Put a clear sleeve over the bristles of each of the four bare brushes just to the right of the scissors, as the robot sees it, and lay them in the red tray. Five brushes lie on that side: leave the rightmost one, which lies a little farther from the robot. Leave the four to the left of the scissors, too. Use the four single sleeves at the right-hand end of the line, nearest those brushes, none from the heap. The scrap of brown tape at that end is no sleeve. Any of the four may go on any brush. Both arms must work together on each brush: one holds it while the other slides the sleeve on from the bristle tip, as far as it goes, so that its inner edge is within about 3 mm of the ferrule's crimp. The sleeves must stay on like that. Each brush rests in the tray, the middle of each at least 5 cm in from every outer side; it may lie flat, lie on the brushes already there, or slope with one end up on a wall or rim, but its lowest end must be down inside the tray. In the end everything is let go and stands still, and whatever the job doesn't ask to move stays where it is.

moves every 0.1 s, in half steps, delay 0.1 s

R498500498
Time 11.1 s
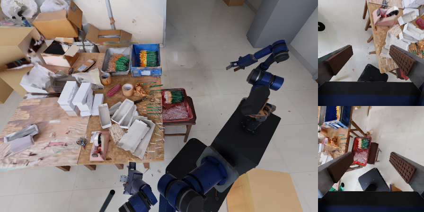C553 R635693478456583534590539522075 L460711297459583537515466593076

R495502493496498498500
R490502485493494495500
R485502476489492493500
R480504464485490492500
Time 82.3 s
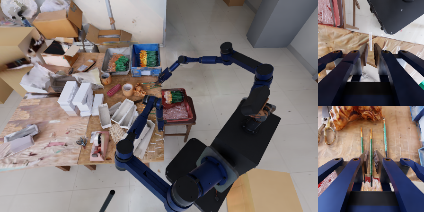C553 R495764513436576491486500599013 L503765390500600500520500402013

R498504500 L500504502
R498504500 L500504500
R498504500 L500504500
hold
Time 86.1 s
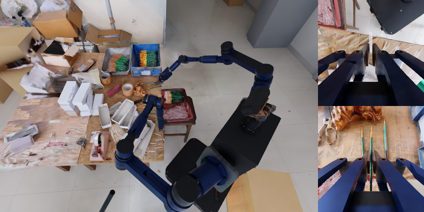C553 R497761512436576491486500599005 L503762390500600500520500402006

R506484503 L500486500
R502496502
hold
hold
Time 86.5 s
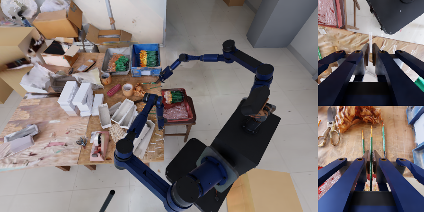C553 R497759512436576491486500599005 L503760390500600500519500402006

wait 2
R502500498
R509502491498500498500
R518502482496500498500
R527502469494500499500
R537502456490500499500
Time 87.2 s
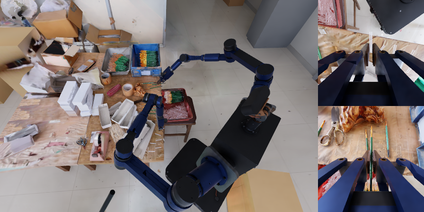C553 R500759508436576488486504599005 L503760390500600500519500402006

R548502448490500499500
R556500441488500499500
R563496431486500500500
R572492421486500498500
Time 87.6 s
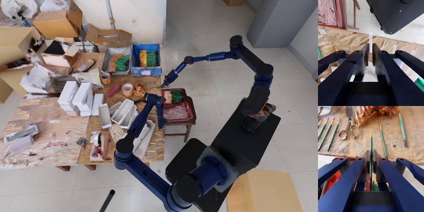C553 R512759494437575481486513598005 L503760390500600500519500402006

R575488415486500498500
R576486407486500498500
R578482405486500498500
R576478407486500498500
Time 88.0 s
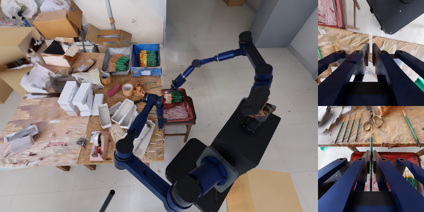C553 R528756474438574472486525596005 L503760390500600500519500402006

R574476405486502498500
R567478414488502497500
R558478425490500499500
R547480438490500499500
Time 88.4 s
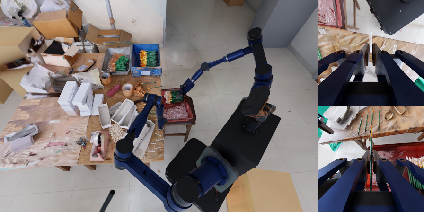C553 R542752455439571465487534593005 L503760390500600500519500402006

R535486452492500499500
R519492476
R509496489
hold
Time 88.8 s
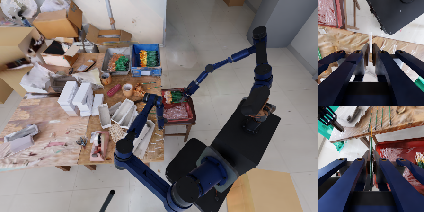C553 R547750448440570463487538592005 L503760390500600500519500402006

hold
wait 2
L503498526504500500500
L508492588516502502500
L515484653531504505500
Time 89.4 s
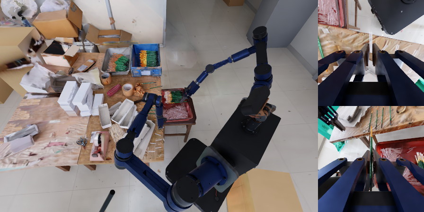C553 R547750448440570463487538592005 L504759403499600509519509402006

L528472690539506506500
L533462685539508508500
L533460653533508506500
L521472596521504504500
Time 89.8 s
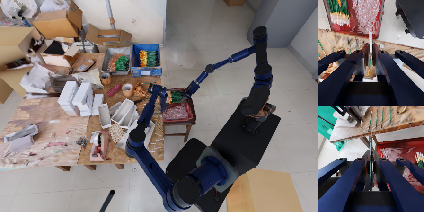C553 R547749448440570463487538592005 L509752437496594534514534407006

L510490533508502503500
L502500504
hold
hold
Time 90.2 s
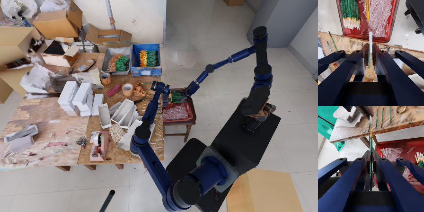C553 R547749448440570463487538592005 L510751441495593537512538408006

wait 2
L502498500
L504498502
L504500502
L504498502
L504498502
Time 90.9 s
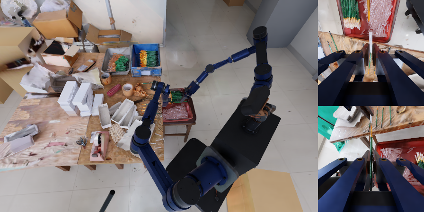C553 R547749448440570463487538592005 L511751442495593537512538408006

L504498502
L504498502
L504498502
L504498502
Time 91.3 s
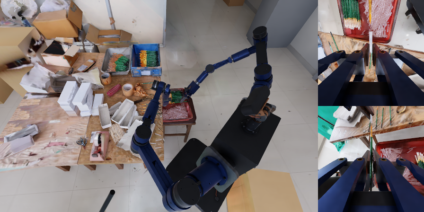C553 R547749448440570463487538592005 L511750442495592538512538408006

L506500501
hold
hold
hold
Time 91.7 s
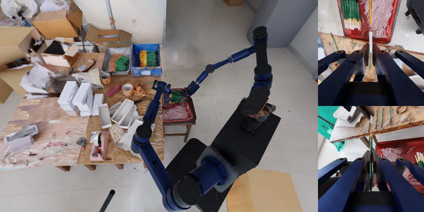C553 R547749448440570463487538592005 L512750442495592538512538408006

hold
L504500502
L508502501
L508502501
L508500501
L512500503
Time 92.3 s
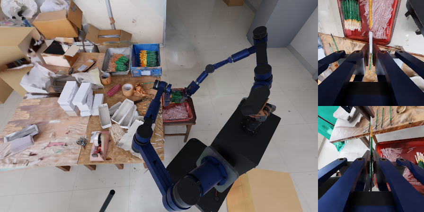C553 R547749448440570463487538592005 L514750443495593538512538408006

L516500502
L518500502
L512500503
L510500503
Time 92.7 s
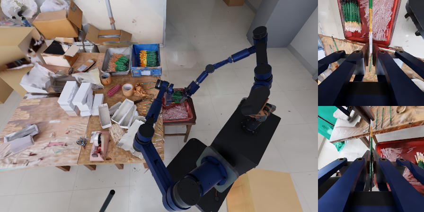C553 R547749448440570463487538592005 L517750443495593538512538408006

L512500501
L512500501
L510500501
L508500501
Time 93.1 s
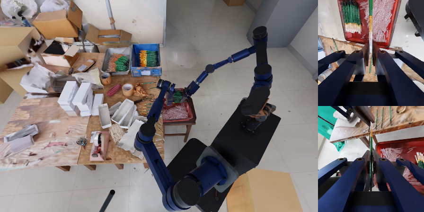C553 R547749448440570463487538592005 L519750443495593538512538408006

L508500501
L506500501
L506500501
L506500501
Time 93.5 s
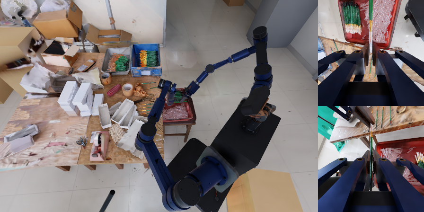C553 R547749448440570463487538592005 L521750444495593538512538408006

L506500501
L504500502
L504500500
L504500500
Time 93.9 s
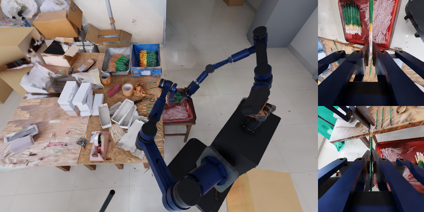C553 R547749448440570463487538592005 L522750444495593538513538408006

L504500502
L506500501
L506500499
L504500500
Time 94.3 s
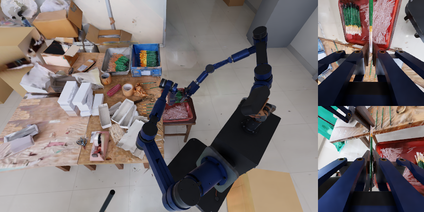C553 R547749448440570463487538592005 L523750444495593538513538408006

L504500502
L504500502
L504500500
hold
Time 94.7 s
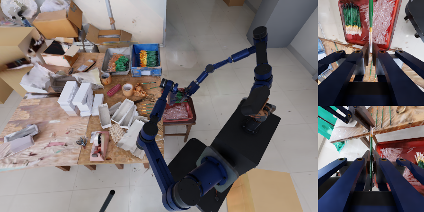C553 R547749448440570463487537592005 L523750444495592538512538408006

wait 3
L502500500500500500509
L502500500500500500509
L500500500500500500506
hold
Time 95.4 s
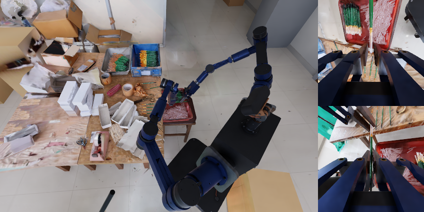C553 R547749448439570463487537592005 L523750444495592538512538408013

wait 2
L500490496
L501478490
L499480490
L498490496
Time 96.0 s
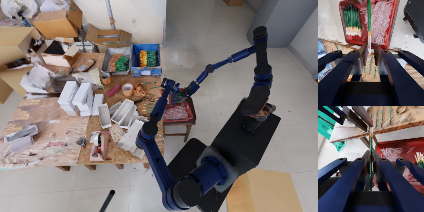C553 R547749448439570463487537592005 L525748443495593538512538408013

hold
hold
hold
R494512517504502502500
R475544559515506506500
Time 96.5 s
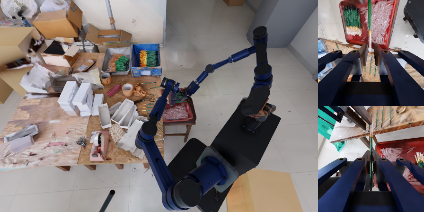C553 R547750449439570464487536592005 L525747443495593538512538408013

R462586609527510511500
R464622645538512512500
R480646665547514509500
R507656666553512504500
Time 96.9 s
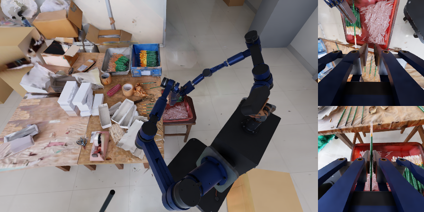C553 R539773480430571491494507600005 L525747442495593538512538408013

R530652656554508500500
R547634630550506496500
R546600589540502494500
R535564544521502494500
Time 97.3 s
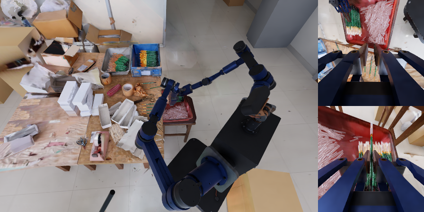C553 R547801510431570521498469595005 L525747442495593538512538408013

R514524513506502497500
R502506502
hold
hold
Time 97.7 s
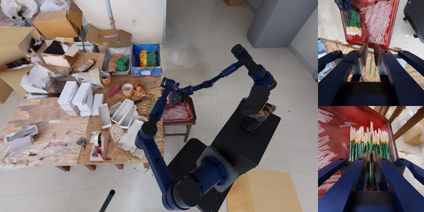C553 R548804512432570524499466594005 L525747442495593538512538408013

hold
R500502498
R502504500
R502504500
R500504500
R500506500
R500506498
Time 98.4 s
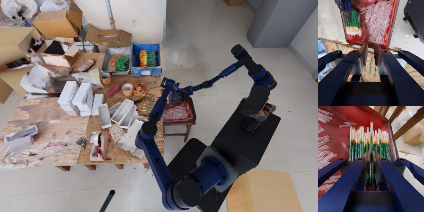C553 R548805512432569524499466594005 L525747442495593538512538408013

R500504498
R500504500
R500506500
R500506500
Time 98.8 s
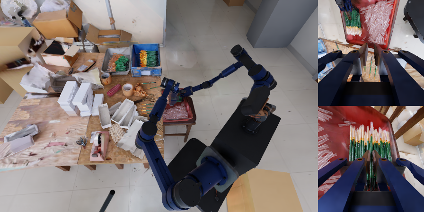C553 R548806512432569524499466594005 L525747442495593538512538408013

R500504500
R500502500500500500510
R500502498500500500510
R500500498500500500507
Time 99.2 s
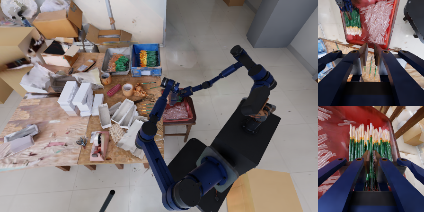C553 R548806512432569525499465594012 L525747442495593538512538408013

hold
hold
hold
hold
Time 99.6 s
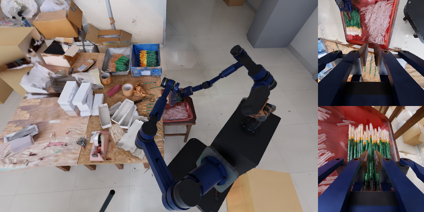C553 R548806513432569525499465594012 L525747442495593538512538408013

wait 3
R496498502
R485492506496498498500
R469480510494496497500
R453466511492494497500
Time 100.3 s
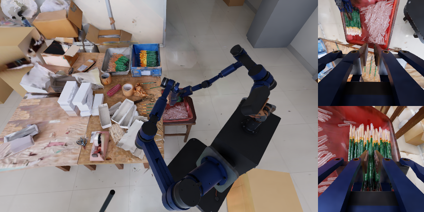C553 R545805512433571521497468595012 L525747442495593538512538408013

R441452513488494497500
R435438509486494498500
R426420506484492498500
R428408502484490498500
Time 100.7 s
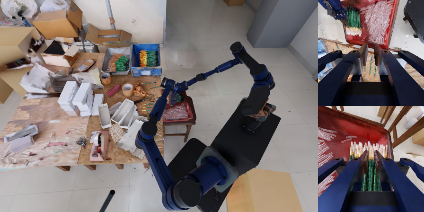C553 R533793513435575509490480598012 L525747442495593538512538408013

R427392496484490500500
R432386490482490502500
R440386485484490502500
R454394481486490502500
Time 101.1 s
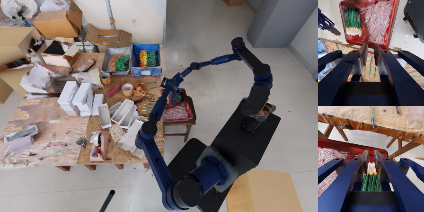C553 R519770511435576493483494598012 L525747442495593538512538408013

R464404482488490503500
R474428485492492503500
R483456492496496500500
R494484499
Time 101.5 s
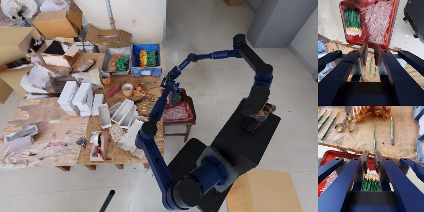C553 R513755507435574485477500597012 L525747442495593538512538408013

R498496500
hold
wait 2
R492502501
R470512503
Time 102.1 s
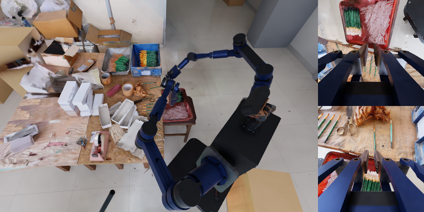C553 R513755507435574485477500597012 L525747442495593538512538408013

R446522502
R431528496
R430528490
R442524484
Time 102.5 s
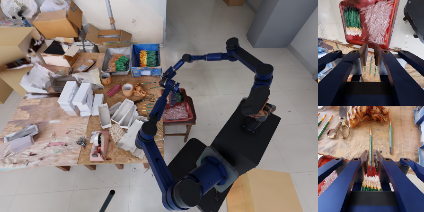C553 R499761508435574485477500597013 L525747442495593538512538408013

R462514486
R485506492
R498502496
hold
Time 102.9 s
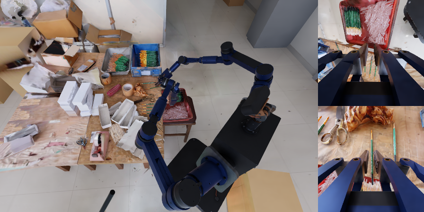C553 R495762506435574484477500597013 L525747442495593538512538408013

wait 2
L490506487496504500500
L464522450488512503500
L433538405479524506500
L412550363471532507500
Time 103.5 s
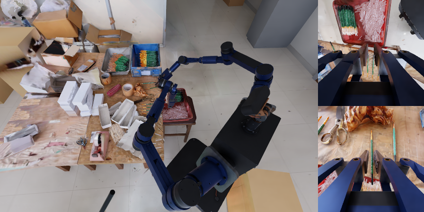C553 R495762506435574484477500597013 L518752432496595530500530405013

L409552333466538504500
L417546322468540502500
L432540327470536499500
L452528357475528497500
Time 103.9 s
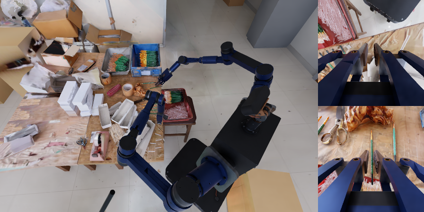C553 R495762506435574484477500597013 L501762395499600506470506405013

L472514411486516498500
L486504467
L497502494
hold
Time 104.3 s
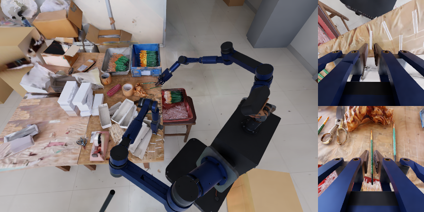C553 R495762506435574484477500597013 L496764383500600500465500406013

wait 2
R498502500 L500502500
R498504500 L500504500
R498504498 L500504502
R498506500 L500504502
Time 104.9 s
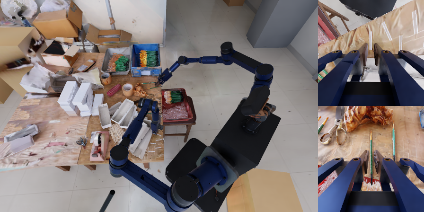C553 R495762506435574485477500597013 L497764383500600500464500407013

R500506500 L500504500
R500504500 L502504500
R498504500 L502506500
R498506500 L500506500
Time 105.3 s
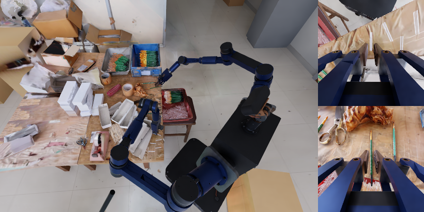C553 R495763506435574485477500597013 L497765383500600500464500407013

R498506500
R498506500 L500504500
R500506498 L500504500
R500506498 L500504500
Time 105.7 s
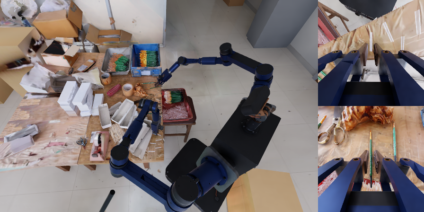C553 R495764506435574485477500597013 L497766383500600500464500407013

R498504502 L500504502
R498502502
hold
hold
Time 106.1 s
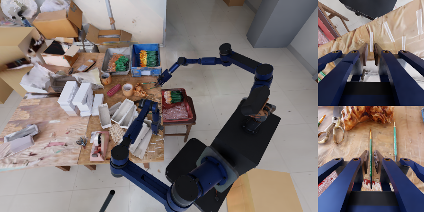C553 R494764506435574485477500597013 L497766383500600500464500407013

hold
R500502498 L500502500
R498504498 L500504498
R498504500
R498504498 L498504500
R498504498
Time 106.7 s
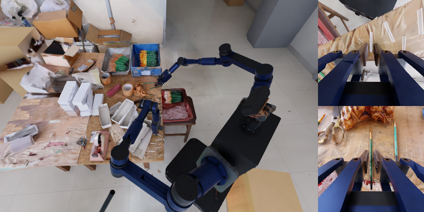C553 R494765506435574485477500597013 L497767383500600500464500407013

R500504498 L500502500
R500504498 L500504500
R498504498 L502504500
R498504500 L500504500
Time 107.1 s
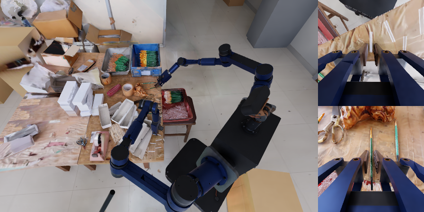C553 R494766506435574485477500597013 L497767383500600500464500407013

R498506500 L500506500
R498506498 L500504500
hold
hold
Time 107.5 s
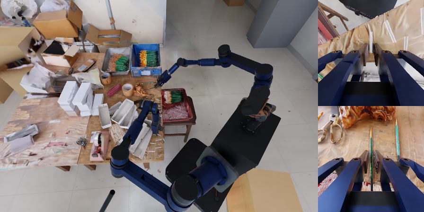C553 R493767506435574485477500597013 L497768383500600500464500407013

hold
hold
R500500500500500500494 L500500500500500500493
R500500500500500500494 L500500500500500500493
hold
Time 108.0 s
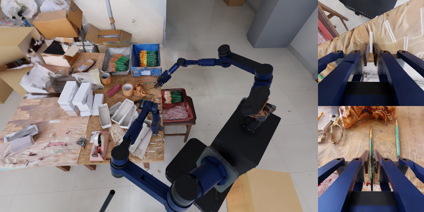C553 R493767506435574485477500597005 L497768383500600500464500407006

hold
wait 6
R504488502 L500490498
R508476503 L500478498
R509472507 L500474500
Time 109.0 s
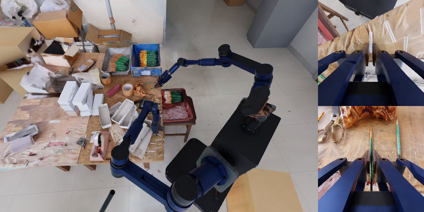C553 R495765506435574484477500597005 L497766383500600500464500407006

R509474505 L500474500
R509472505 L500472500
R509474505 L500474500
R504486504 L500488500
